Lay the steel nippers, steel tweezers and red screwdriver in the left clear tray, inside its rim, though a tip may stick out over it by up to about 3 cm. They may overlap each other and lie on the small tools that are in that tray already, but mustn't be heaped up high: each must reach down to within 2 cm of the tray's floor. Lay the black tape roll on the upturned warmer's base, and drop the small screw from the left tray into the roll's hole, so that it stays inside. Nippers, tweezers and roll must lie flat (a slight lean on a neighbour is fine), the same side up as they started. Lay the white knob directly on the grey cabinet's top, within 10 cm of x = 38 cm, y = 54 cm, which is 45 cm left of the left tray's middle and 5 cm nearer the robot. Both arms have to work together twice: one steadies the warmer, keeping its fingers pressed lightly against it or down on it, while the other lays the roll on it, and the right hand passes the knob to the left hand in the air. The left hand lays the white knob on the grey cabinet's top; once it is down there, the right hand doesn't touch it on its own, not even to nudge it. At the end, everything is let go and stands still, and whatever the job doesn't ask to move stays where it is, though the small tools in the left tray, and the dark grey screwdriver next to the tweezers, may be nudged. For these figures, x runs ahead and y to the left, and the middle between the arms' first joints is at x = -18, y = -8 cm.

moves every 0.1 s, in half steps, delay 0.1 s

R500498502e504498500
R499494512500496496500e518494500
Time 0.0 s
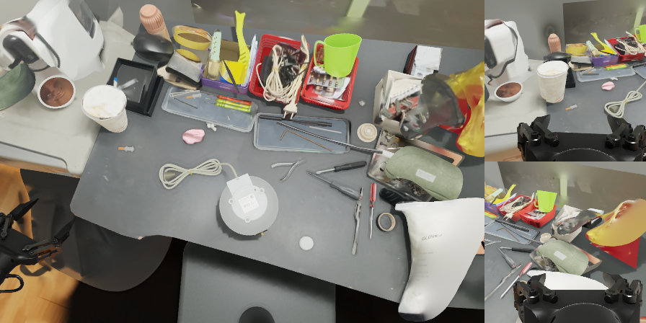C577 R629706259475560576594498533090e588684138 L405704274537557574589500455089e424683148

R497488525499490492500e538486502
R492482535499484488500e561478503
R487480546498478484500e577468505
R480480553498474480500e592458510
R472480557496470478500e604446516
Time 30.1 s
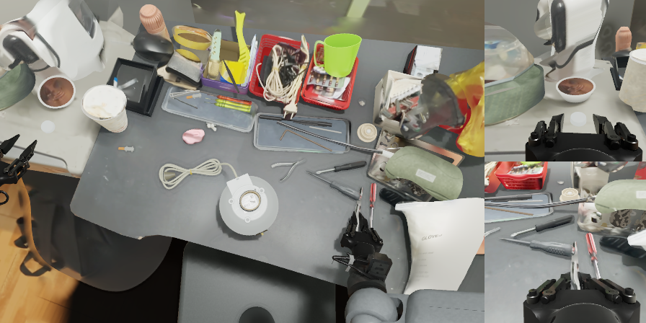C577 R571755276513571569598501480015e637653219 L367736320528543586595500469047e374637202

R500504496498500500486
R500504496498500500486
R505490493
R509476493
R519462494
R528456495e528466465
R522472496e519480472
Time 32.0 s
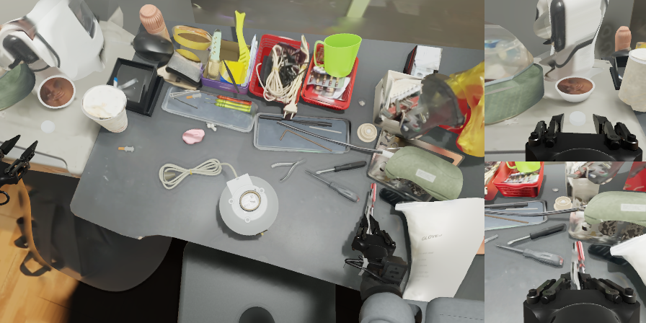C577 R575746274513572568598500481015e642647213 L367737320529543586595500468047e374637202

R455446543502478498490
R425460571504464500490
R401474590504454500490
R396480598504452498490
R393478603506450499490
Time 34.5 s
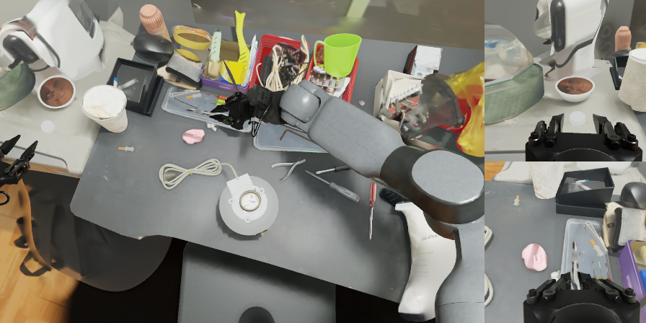C577 R478753341432571517518493598015e578648268 L367737320529543586595500468047e374637202

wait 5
R500500500500500500514
R500500500500500500508
R500500500500500500506
hold
hold
hold
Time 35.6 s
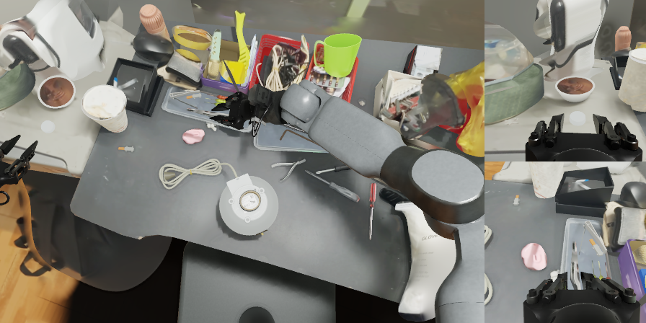C577 R479753341432571517518493598023e579647268 L367737320529543586595500468047e374637202

R504480500
R508462499
R531436490500492500500
R552424478500486498500
R586432460499472494511
R606446442497460494511
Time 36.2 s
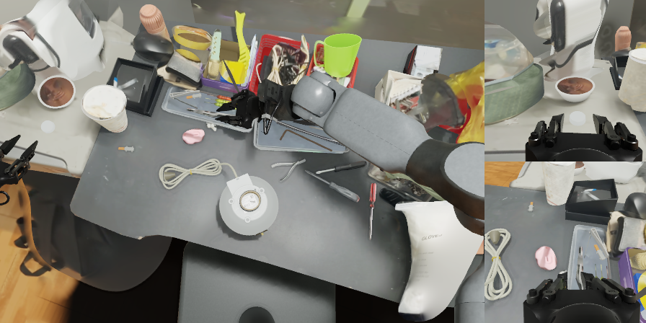C577 R485742335431572509508495600024e588639269 L367737320529543586595500468047e374637202

R622468438497458492516
R624484438499458492511
R621498432499458492515
R621508432497458492510
R610522437497466494511
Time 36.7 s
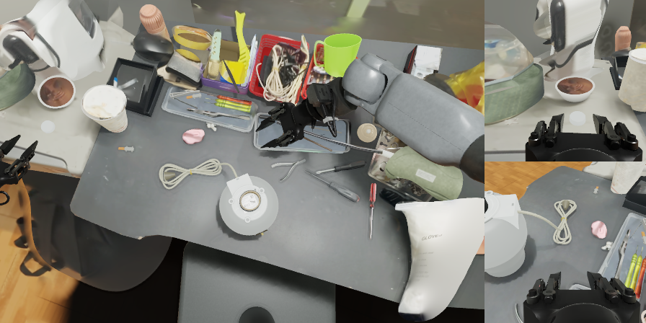C577 R513737316438576480467498594046e601629266 L367737320529543586595500468047e374637202

R599534449497474494506
R570536462498488496500
R544536477
R519520488
R507508491
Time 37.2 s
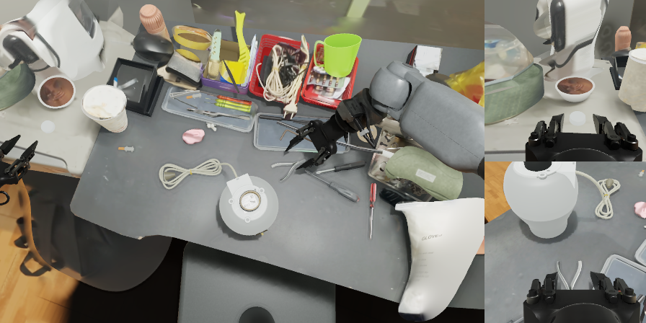C577 R531744307444577470453500588054e605630264 L367737320529543586595500468047e374637202

hold
hold
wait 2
R487514493500498500500
R477528489
R470542483500496500500
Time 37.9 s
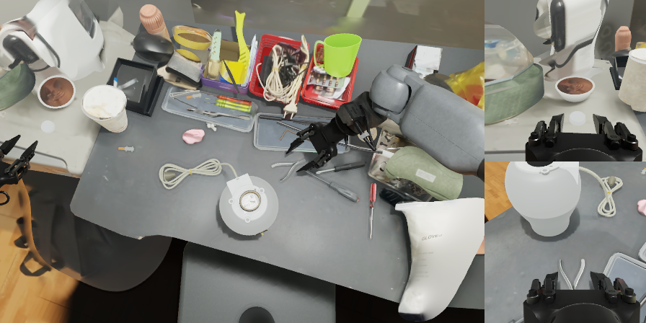C577 R530746306444577470453500588054e605631263 L367737320529543586595500468047e374637202

R474548483
R487536487
R495524492
R500512502500498500467
R500506502500498500467
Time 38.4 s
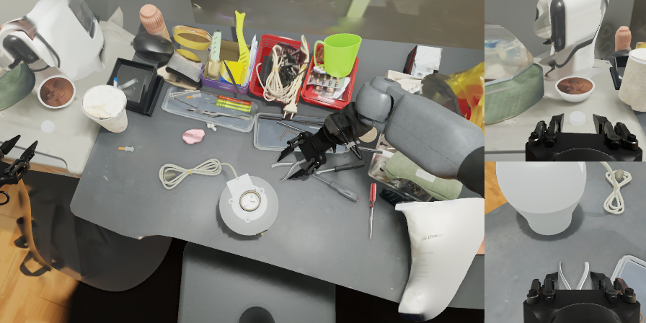C577 R526754303444577469451500587049e601636264 L367737320529543586595500468047e374637202

R500502500500500500476
R500502500500502500479
R500502500500500500479
R502502498500500498479
R502488500
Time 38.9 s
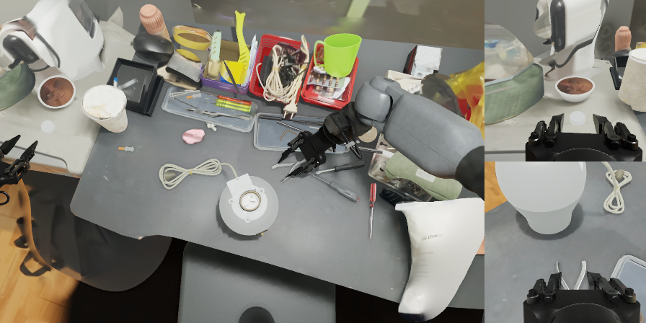C577 R526754303444577469451500587042e601636264 L367737320529543586595500468047e374637202

R502474500
R500460502
R500454504
R500468504
R500484504
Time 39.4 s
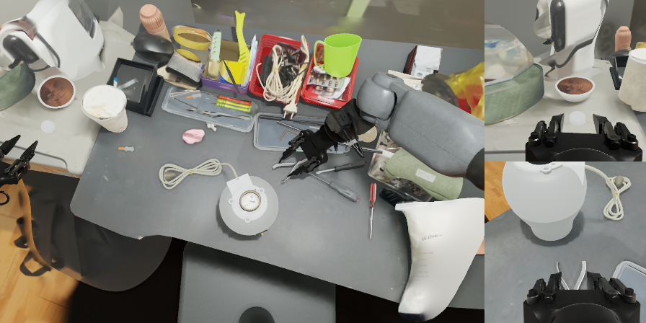C577 R526748303445577469451501587042e603632264 L367737320529543586595500468047e374637202

R498494502
R498496502
R498496502
R498496502
R498496502
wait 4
R500480502
R498462502
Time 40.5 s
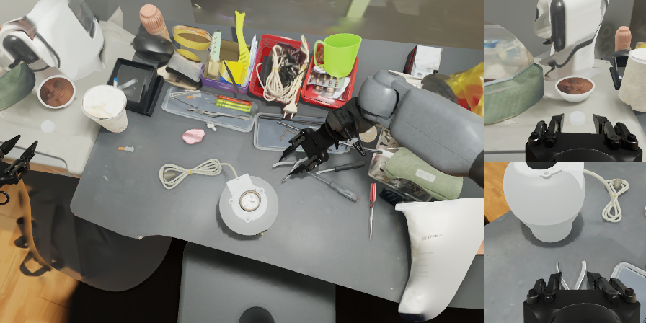C577 R526747303445577469451500587042e604630264 L367737320529543586595500468047e374637202

R487446530500512502490
R478438553500524502490
R461446585502538500490
R448456607502548500490
R425480603502552502490
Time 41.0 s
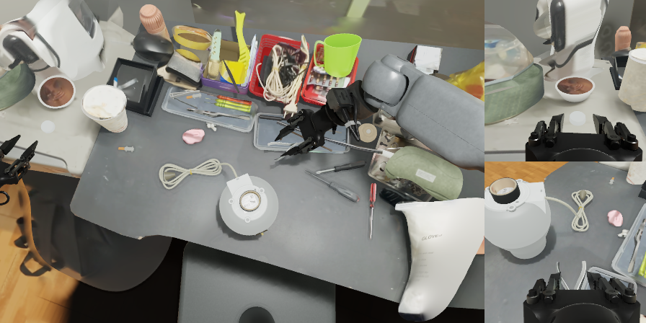C577 R520735315440577481471501596042e605626264 L367737320529543586595500468047e374637202

R412500598502556500490
R397528572500552500490
R387546551498548502490
R395554534498542502490
R410552526498538500490
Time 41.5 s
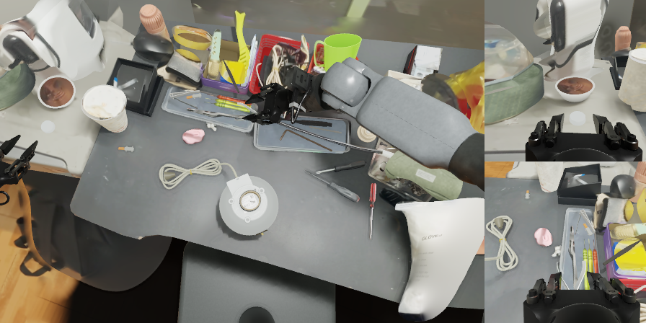C577 R499738338438578513520499598042e597631267 L367737320529543586595500468047e374637202

R445556514498522500490
R470564499
R494556501
R500544498
R498522498
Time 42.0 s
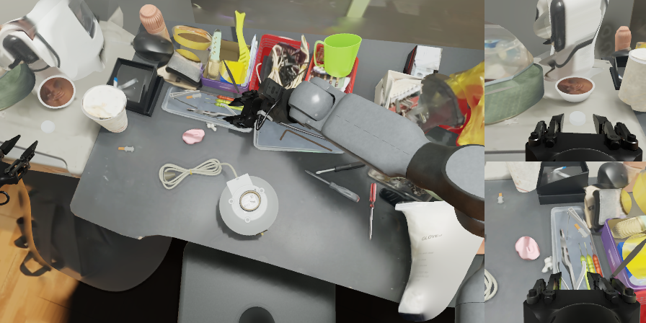C577 R489750341440577521533500594042e587641268 L367737320529543586595500468047e374637202

R502512498
R504508496
R504508498
R504508498
R504508496
R504508498
R502508498
R504506498
R504506496
R502506496
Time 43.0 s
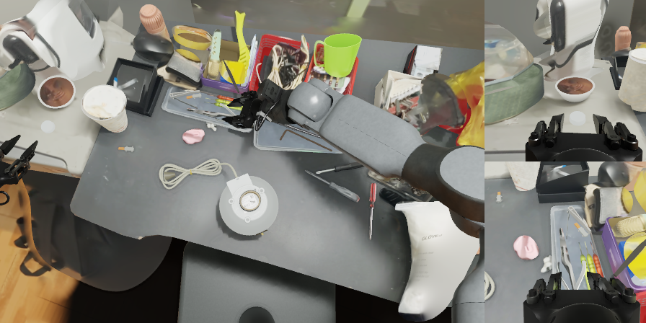C577 R488752342440577521533500594042e586643268 L367737320529543586595500468047e374637202

R502506496
R502504498
R502504498
R504504498
R502504498
R502504498
R502504498
R502504498
R502504498
R502504498
R502504498500500500514
R502504498500500500509
R502504498500500500507
R504504500
R504502500
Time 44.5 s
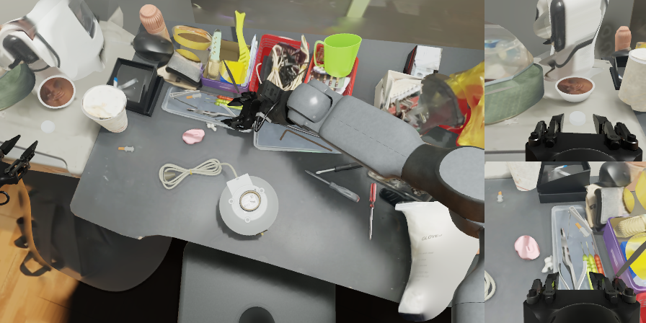C577 R488752341440577521533500594050e586643268 L367737320529543586595500468047e374637202

R504502500
R510482499
R514460496
R534434484500512500500
R548412479504522504500
